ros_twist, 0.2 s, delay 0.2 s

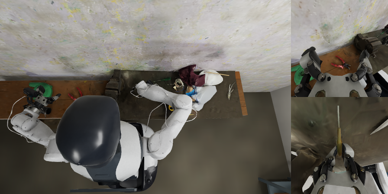R 402 -139 47, 13 9 -99, -78 -61 -16, 14. L 351 452 354, 89 -37 -26, -38 -92 1, 120. Camera 75 -176 1242, 24 0 -97, -1 -100 0

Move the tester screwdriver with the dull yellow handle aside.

right_twist: {linear: {x: 0.019, y: -0.025, z: -0.003}, angular: {x: -0.14, y: 0.03, z: 0.74}}
right_gripper: {position: 0.000}
left_twist: {linear: {x: 0.000, y: 0.000, z: 0.000}, angular: {x: 0.00, y: 0.00, z: 0.00}}
left_gripper: {position: 0.120}
